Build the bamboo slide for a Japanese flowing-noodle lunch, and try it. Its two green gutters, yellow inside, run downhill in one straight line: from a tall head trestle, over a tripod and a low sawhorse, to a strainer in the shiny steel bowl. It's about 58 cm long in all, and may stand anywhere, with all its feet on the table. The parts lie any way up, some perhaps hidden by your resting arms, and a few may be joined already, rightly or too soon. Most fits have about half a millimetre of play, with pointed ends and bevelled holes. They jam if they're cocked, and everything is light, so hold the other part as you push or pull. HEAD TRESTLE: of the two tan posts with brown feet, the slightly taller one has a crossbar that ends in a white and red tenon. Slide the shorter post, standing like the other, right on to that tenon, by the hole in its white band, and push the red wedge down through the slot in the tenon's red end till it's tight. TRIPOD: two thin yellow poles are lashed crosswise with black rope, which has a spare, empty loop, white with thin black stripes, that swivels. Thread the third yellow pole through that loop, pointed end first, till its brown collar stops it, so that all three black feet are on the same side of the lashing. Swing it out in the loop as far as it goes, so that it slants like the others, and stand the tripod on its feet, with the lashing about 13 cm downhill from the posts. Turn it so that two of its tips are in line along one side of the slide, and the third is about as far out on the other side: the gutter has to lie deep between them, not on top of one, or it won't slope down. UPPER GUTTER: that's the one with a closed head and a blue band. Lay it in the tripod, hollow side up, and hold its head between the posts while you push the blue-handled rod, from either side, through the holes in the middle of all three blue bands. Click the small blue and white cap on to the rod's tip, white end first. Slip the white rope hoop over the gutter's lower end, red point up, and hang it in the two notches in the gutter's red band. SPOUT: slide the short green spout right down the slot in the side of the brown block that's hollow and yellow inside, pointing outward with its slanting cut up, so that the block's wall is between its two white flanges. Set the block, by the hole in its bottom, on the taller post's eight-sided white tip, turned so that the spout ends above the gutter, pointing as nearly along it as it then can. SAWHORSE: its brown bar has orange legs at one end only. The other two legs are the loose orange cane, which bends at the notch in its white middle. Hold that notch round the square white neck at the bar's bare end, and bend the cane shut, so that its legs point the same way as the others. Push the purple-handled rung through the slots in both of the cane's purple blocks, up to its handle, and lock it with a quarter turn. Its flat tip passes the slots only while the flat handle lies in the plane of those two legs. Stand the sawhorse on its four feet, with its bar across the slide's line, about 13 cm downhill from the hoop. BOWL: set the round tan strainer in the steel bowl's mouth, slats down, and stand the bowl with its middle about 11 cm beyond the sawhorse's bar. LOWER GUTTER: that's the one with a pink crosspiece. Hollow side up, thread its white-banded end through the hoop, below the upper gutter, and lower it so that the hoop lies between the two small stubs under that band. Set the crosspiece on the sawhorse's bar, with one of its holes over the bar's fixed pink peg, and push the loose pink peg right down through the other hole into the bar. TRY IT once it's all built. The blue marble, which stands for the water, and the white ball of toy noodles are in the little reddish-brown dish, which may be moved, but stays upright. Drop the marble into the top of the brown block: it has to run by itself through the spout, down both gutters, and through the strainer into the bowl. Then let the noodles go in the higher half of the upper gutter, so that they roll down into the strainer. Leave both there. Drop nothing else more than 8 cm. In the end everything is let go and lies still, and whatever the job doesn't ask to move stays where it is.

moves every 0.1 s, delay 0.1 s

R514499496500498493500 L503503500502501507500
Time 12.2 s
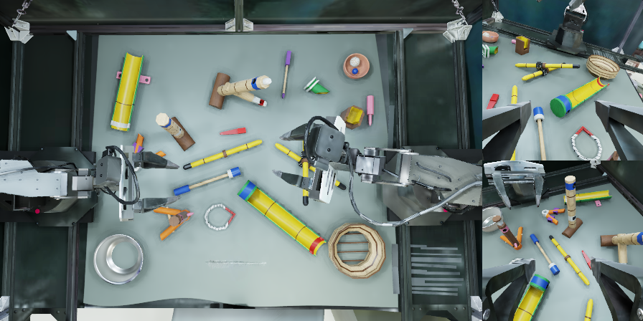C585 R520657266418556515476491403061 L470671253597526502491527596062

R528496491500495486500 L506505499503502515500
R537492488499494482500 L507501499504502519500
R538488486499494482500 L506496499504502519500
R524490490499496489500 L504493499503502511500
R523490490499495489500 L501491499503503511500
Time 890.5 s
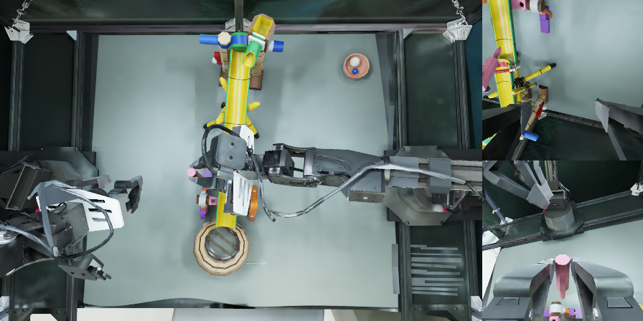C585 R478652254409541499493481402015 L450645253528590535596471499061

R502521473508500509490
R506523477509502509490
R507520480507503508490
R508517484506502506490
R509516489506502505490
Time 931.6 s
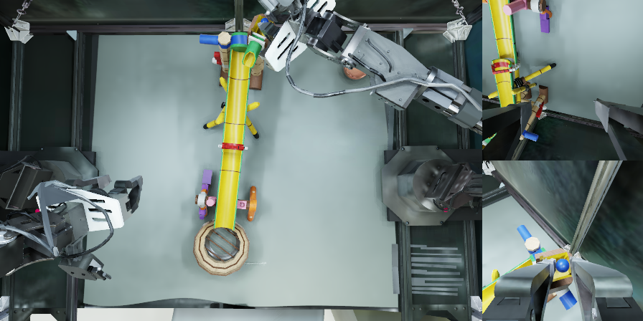C585 R513648330447565554435509424014 L450645253528590535596471499061

R498491496
R498491496
R498491497
R499491497
R498491496
R498491496
R499491497
R498491496
R498491496
R499491497
R498489496501499503490
R498487495501499503490
R498485495502499503490
R497484495502499504490
R497484494502499504490
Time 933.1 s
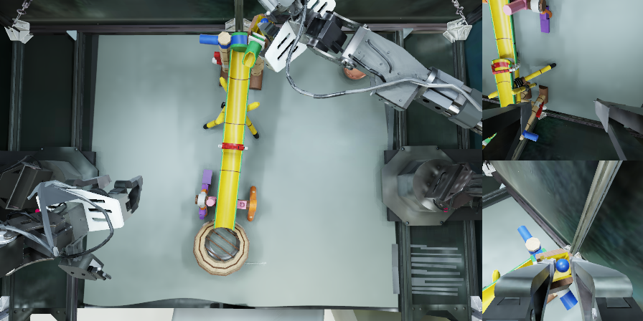C585 R512647329446565554435509424014 L450645253528590535596471499061

R498486495502499503490
R499488496
R499491498501500502490
R499492498
R499493499500500501490
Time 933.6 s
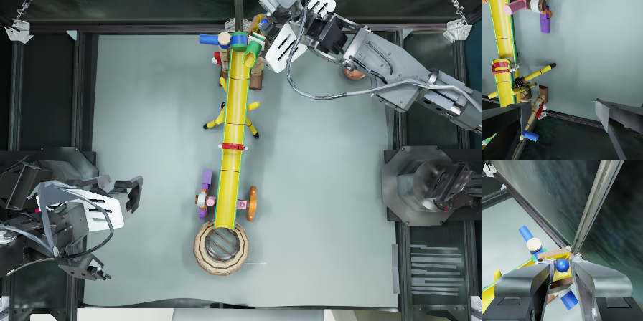C585 R512647329446565554435509424014 L450645253528590535596471499061

R499494499
R499493500
R498492500
R498491500
R498491500
R498491500
R498491500
R498491500
R498491500
R498491500
R498491500
R498491500
R497491500
R497491500
R498491500
R497489500502499503490
R497488500502499503490
R497486500502499504490
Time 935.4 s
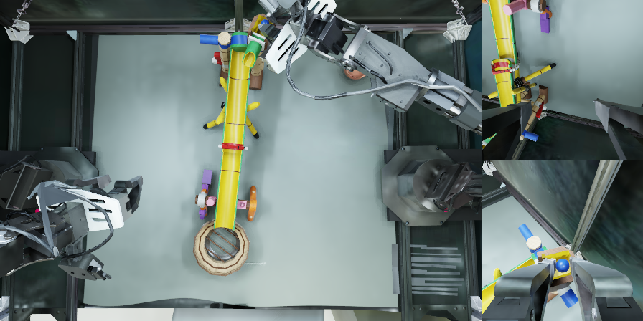C585 R513647329446565553435509424014 L450645253528590535596471499061

R497485500502500504490
R498486501502500503490
R499487500502500502490
R499489500
R499490500
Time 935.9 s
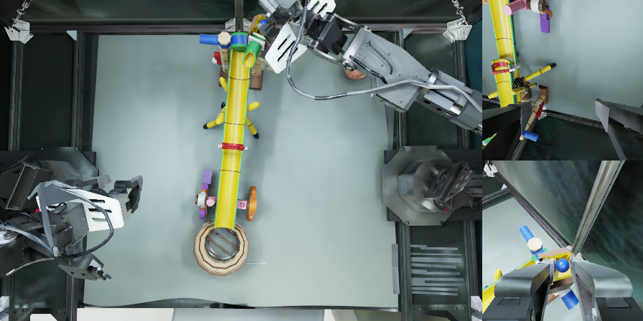C585 R512647329446565554436509424014 L450645253528590535596471499061

R499492500501500502490
R500494499
R500494499
R500494499
R500494499
R500494499
R500494499
R500494499
R500494499
R500493499
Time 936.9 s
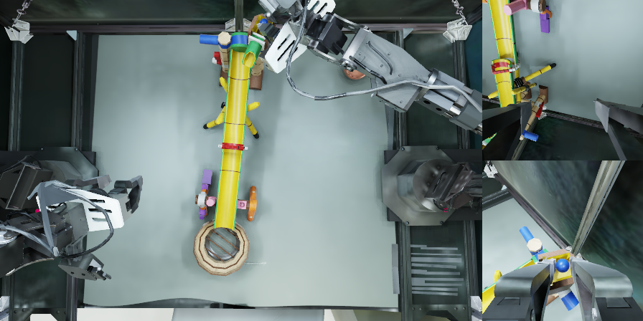C585 R512647329445564554436509424014 L450645253528590535596471499061

R500494499
R500494499
R500494499
R500494499
R500493499
R500494499
R500494499
R500493499500500501514
R500494499500500501511
R500493499501500501509
R500493500
R499494500
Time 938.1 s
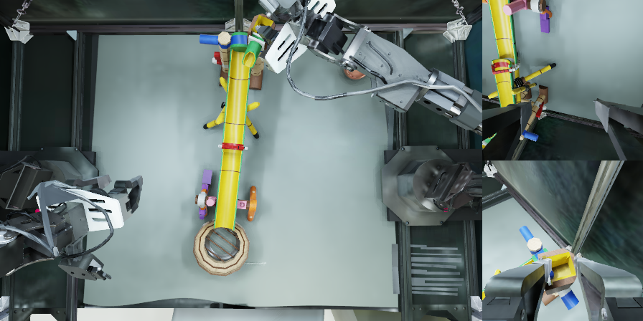C585 R512647329446565554436509424024 L450645253528590535596471499061

R500494499
R499493499
R499494499
R499494499
R499494499
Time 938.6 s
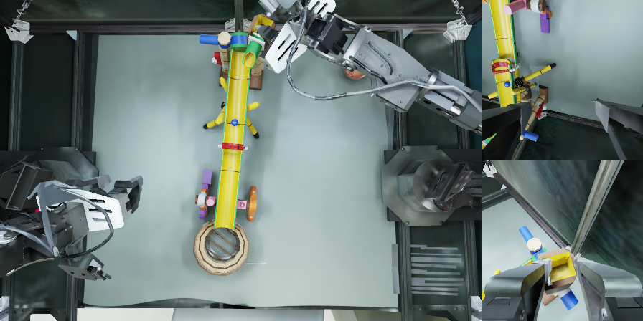C585 R512647329446564554435509424024 L450645253528590535596471499061

R499494499
R499494499
R499495499
R499494499
R499494499
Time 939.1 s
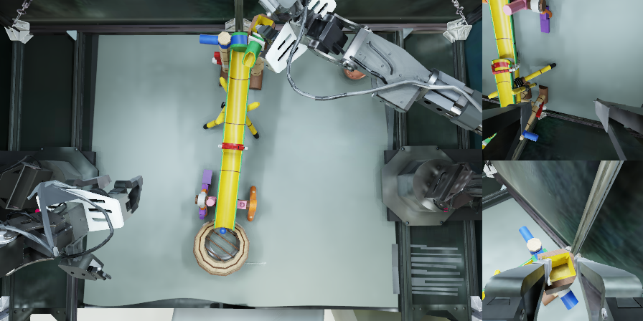C585 R512647329446564554435509424024 L450645253528590535596471499061

R499495499
R499495499
R499495499
R499495499
R499496499
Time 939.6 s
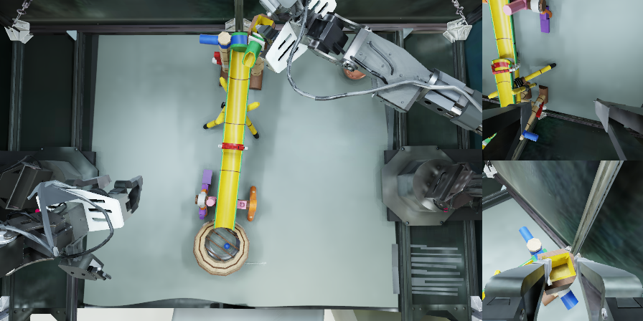C585 R513647329445564554435509424024 L450645253528590535596471499061

R499497500
R499497499
R499498499
R499497499
R499497499
R499497499
R499497499
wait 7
R503494497
R506486495
R508481492
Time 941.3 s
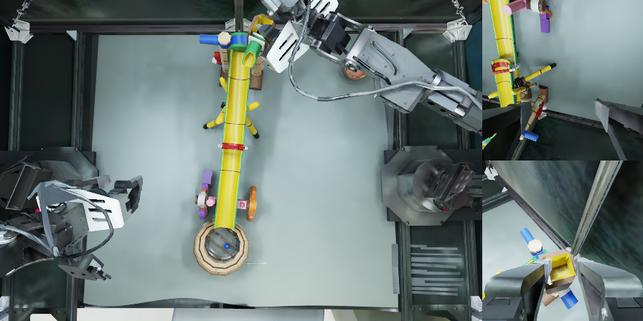C585 R513644328445564554435509424024 L450645253528590535596471499061

R508480490
R509481490
R509480490
R506488494
R502496497
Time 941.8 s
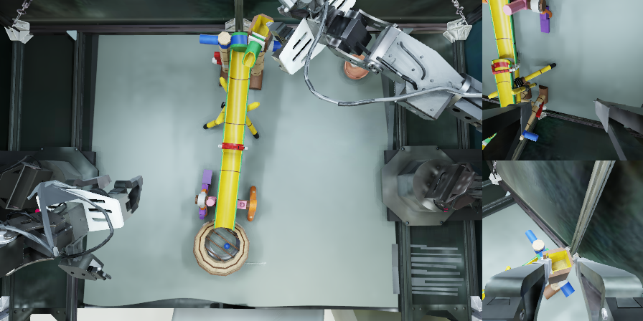C585 R517635325445563555435508424024 L450645253528590535596471499061

hold
hold
hold
R511512502496503498505
R522523503493507497505
R529530506492510496500
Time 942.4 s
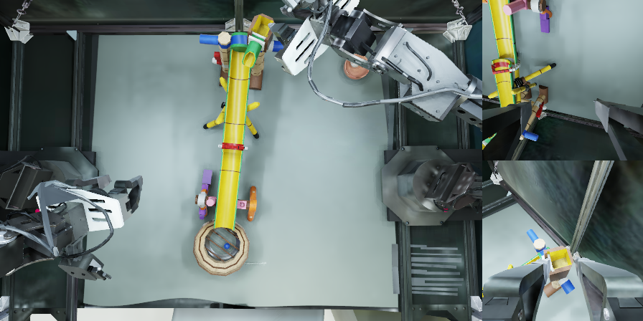C585 R519636324446565554434507425029 L450645253528590535596471499061

R533535508491511496500
R534536507491511495500
R534536507491511495500
R534536506491511495500
R535538506490511495500
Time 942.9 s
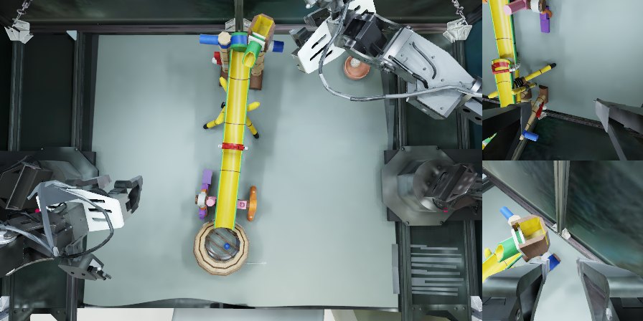C585 R532648326458574553423502436029 L450645253528590535596471499061

R534535506491511496500
R535536506491512496500
R535536505490512496500
R534536505490511496500
R535536505490511496500
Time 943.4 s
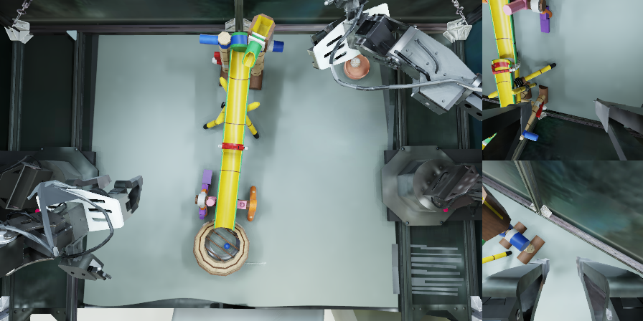C585 R545661329469582549415499448029 L450645253528590535596471499061

R536538504490512495500
R534537503490511495500
R535538503490511495500
R535541503489511495500
R535540503489512495500
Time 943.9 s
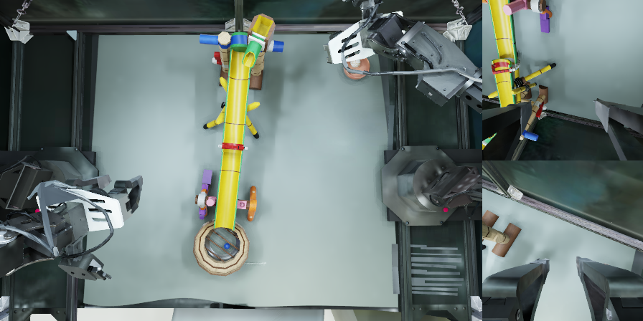C585 R557672331480588543408497462029 L450645253528590535596471499061

R535540502489512495500
R535540502489511495500
R534538501490511495500
R525529500492508496500
R520526499493506497500
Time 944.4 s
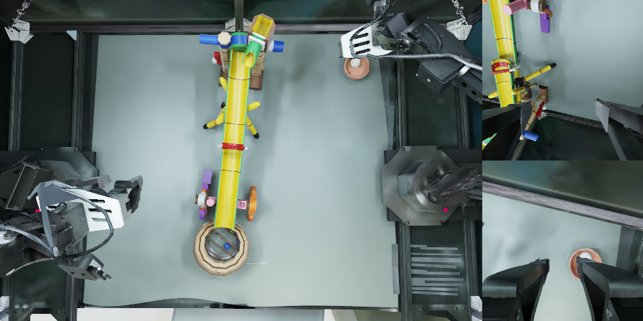C585 R569683333490593535403498476029 L450645253528590535596471499061

R519525498493506497500
R519524498493506497500
R518522497494505497500
R516520496495504498500
R514518496495504498500
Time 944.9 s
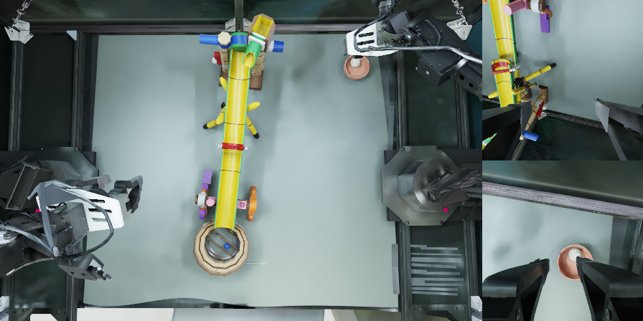C585 R575689333493595531402499482029 L450645253528590535596471499061

R513517497495503498500
R513517497495503498500
R513517496495503498500
R512516495495503497500
R510514496496502498500
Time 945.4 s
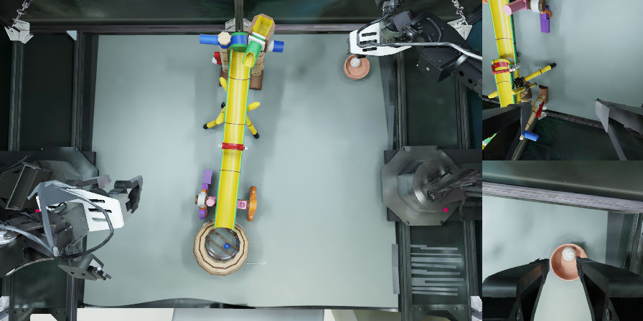C585 R577691334495596528401499485029 L450645253528590535596471499061

R508512495497501498500
R507511495497501498500
R506510495497501498500
R506510495497501498500
R506510496497501498500
R507510496497501498500
R506509496497501498500
R506510496497501499500
R506509496
R506508497
R506509496498501498500
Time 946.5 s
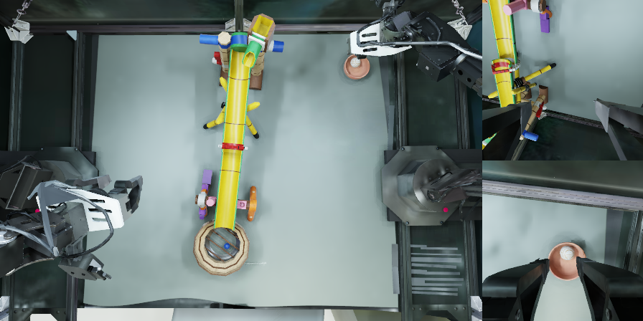C585 R577692334495596527401499486029 L450645253528590535596471499061

R506509496
R506509496
R506509496
R505509495497501499500
R506515491498501499500
R508519488498502499500
